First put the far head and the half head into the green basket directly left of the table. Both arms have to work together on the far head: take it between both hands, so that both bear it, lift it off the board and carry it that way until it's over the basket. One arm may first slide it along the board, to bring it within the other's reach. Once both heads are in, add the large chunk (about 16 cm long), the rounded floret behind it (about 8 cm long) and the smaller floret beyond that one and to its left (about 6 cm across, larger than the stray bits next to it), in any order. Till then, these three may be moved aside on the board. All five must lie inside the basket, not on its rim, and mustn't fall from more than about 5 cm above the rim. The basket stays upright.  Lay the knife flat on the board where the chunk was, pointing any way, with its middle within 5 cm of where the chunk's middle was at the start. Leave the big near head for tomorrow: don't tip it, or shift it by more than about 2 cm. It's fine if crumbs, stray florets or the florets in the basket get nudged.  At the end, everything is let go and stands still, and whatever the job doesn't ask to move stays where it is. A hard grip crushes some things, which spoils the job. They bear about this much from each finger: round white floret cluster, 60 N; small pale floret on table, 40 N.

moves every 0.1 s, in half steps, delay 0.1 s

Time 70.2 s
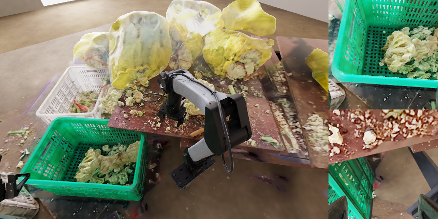C551 R509647346496600494588501453067 L370635285499575566600499504098

R641540519513594489490
R640548517511578490495
R617550517511546490500
R597550520510522492500
R561538521510502492500 L510502516502502499500
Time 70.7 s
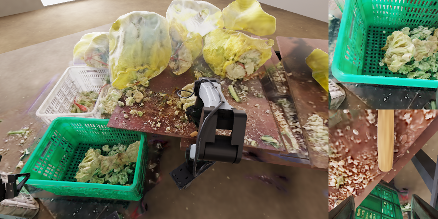C551 R535655347498600497544499410056 L370635285499575566600499504098

R538526518508494493500 L520506531502506499500
R522514513508492493500 L546516568504514499500
R514510510506494494500 L568522601506522498500
R512510504504496494500 L588526632508526499500
R511508502502496495500 L592524648511526500500
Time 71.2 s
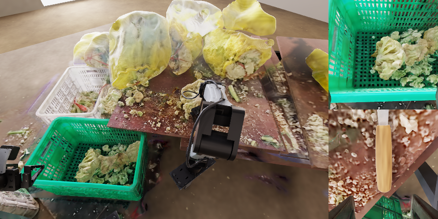C551 R540658350498600500544501410056 L379639296508574567600496492098

R511508500502498495500 L591524656511526502494
R510508503 L586524660511524502494
R509506501 L579532665511522500494
R507502502 L580538667511522500500
R505500502 L577530672513522502500
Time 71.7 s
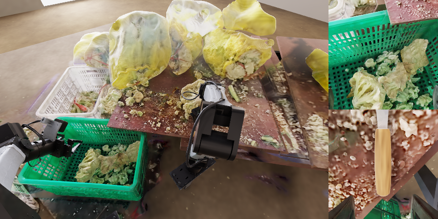C551 R541659350500600500545500411056 L402646327529571564594493466092

L576516681518522504500
L577510685521524505495
L581514681520524503495
L581520671518522502500
L583526664515520501500
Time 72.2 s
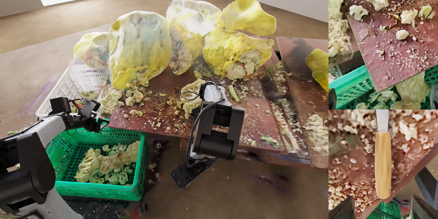C551 R542659350501600501545501411056 L422655361543567560584495446087

L578530646513512500500
L576536634509508501500
L558532602507502502500
L542526581
L519514546503494501500
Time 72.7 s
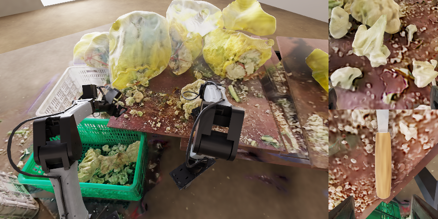C551 R542659350501600501545501411056 L438663387551564558577497436087

L504504528503494501500
L496498518503494503500
L495498517503496503500
L495500515503496503500
L495500515
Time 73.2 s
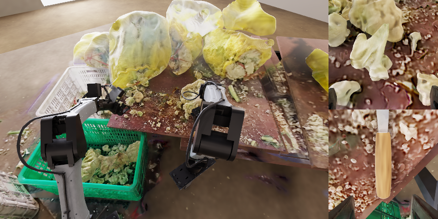C551 R542659350501600501545501411056 L440664390550564559578497437087

L497506510
L498506507
L499502504
L499498504
L501496502
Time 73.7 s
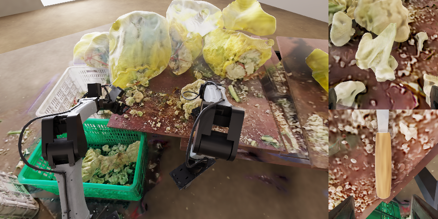C551 R542659350501600501545501411055 L439665391548564560579498438087

hold
hold
hold
R497516499 L508500516500508500500
R497532499 L516500532500514500500
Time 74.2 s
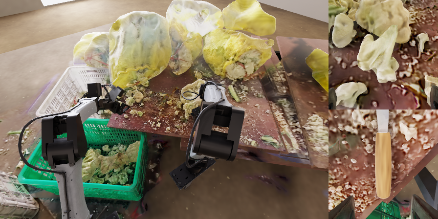C551 R542659350501600501545501411055 L439664392548564560579499438087

R499554503 L531518544499516498500
R502566510 L547542536495516498500
R504560518 L554556519490512497500
R504548522506500498500 L550554508490510497500
R505532526508500497500 L535536502490506497500
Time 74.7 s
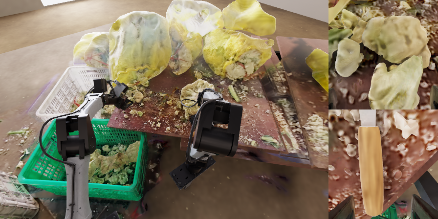C551 R541669347500600497546498411055 L444668403551562560576501434087

R504528524508500497500 L521518505495504498500
R504520518506500498500 L510506503
R503512514 L507506495
R503506514 L507510491495502498500
R503506509 L507510491493502498500
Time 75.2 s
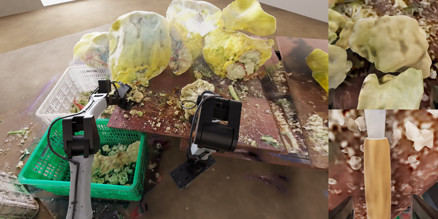C551 R541673348501600500545500411055 L447671405552562558574501433087

R503506508 L507510491495502498500
R503506508 L505510492495502498500
R502504506 L505510492
R501502504 L505510492
L506508494
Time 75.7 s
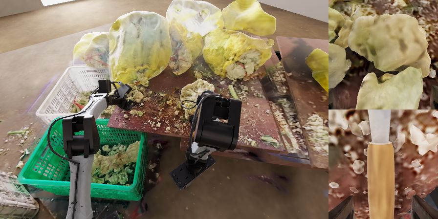C551 R541673349501600500545500411055 L447671404552563558574500433087

L506508494
L504506494
L502506495
L501506496
L499504498
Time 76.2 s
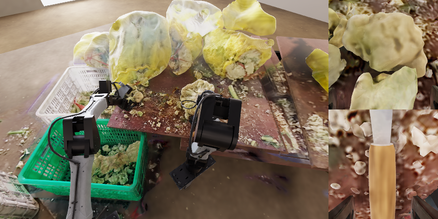C551 R542674350501600501545500411055 L448672404553563557574499433087

hold
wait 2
R500500500500500500495 L498498501500500500495
R500500500500500500495 L498498501501500502495
R500500500500500500492 L498500501501500502492
R500500500500500500492 L498498501500500500492
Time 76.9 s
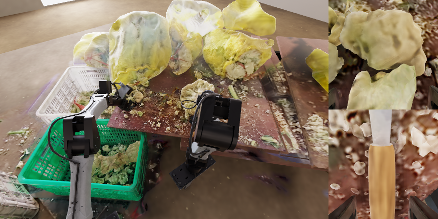C551 R542674350501600501545500411050 L448672403553563556574498432082

R500500500500500500492 L498500501500500500492
R500500500500500500492 L498500501501500502492
R500500500500500500492 L498498501500500500492
R500500500500500500492 L498498501500500500492
R500500500500500500492 L498498501500498500492
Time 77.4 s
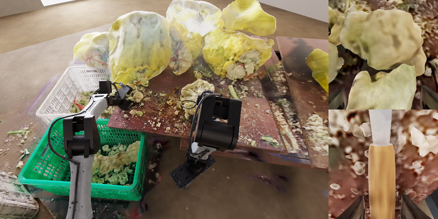C551 R542674350501600501545500411035 L448672403553563556574498432068

R500500500500500500492 L499498503500500500492
R500500500500500500492 L499498503501500502492
R500500500500500500492 L499498503501500502492
R500500500500500500492 L499498503500500500492
R500500500500500500492 L499498503500498500492
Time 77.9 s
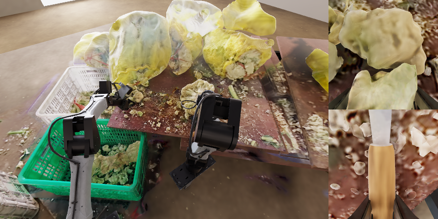C551 R542674350501600501545500411022 L448672403553563556574498433054

R500500500500500500495 L499498503501498502492
R500500500500500500495 L499498503503500501492
R500500500500500500506 L499498503503500501495
L499498503503500501495
L499498503501500502506
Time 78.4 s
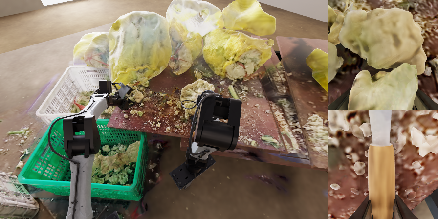C551 R542674350501600501545500411022 L448672403553564556574498433052

hold
hold
hold
R485486493500506500500 L495480493
R469472486500510500500 L491464486
R451454475500518500500 L478444463
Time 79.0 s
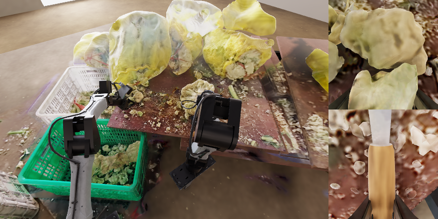C551 R541673349501600501545500410022 L448672403553564556574498433052

R442442468501524502500 L468424441
R437436461498528501500 L452418413
R436432459496532501500 L435410402508500499500
R428422466496514501500 L427414392511498500500
R421414471494498500500 L429418392513496502500
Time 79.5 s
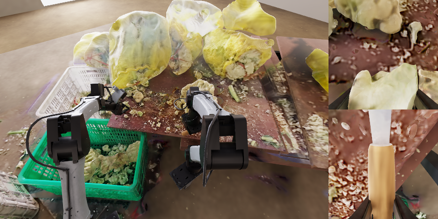C551 R528663345501600503538502408022 L440668388551568552575494434052

R414410486494468500500 L431428385508488510500
R414410497495448498500 L430438378502480516500
R434450524492426496500 L424450372492466524500
R451488547494412496500 L412460368486456531500
R470524570494398496500 L403472361481448535500
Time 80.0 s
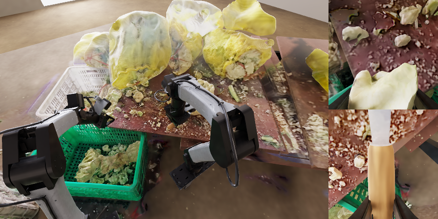C551 R510648348500600502564502424022 L425661362538574555584497445052

R473536589500388500500 L398482352474444535500
R469536609506382506500 L398494348470440534500
R468536616509378507500 L399502345468440535500
R464536619512374509500 L412536355469444531500
R464538619510374509500 L422566367472450527500
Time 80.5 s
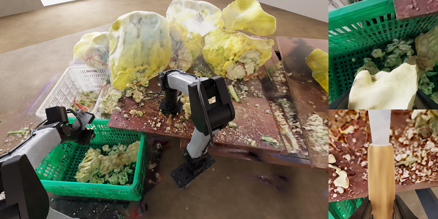C551 R506658363503600496597497478022 L407658335503587549596511475052

R480546599511402507500 L443600401480462520500
R496556578511432507500 L458612437489472517500
R505550549508460505500 L470608477500482513500
R506544534506476504500 L476608498506488511500
R500536519505484502500 L479582507510492509500
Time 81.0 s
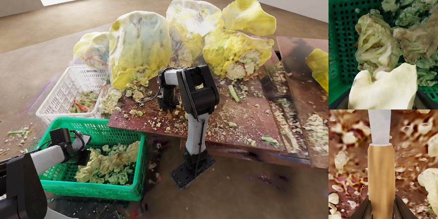C551 R505669377501600500597499523022 L401680318487594533598517489052

R498530511503490503500 L481556513513494508500
R498520507503492503500 L482520515513494508500
R498512507503494503500 L485502512511494507500
R498506505 L491494503508494504500
R499504503 L496498495505494502500
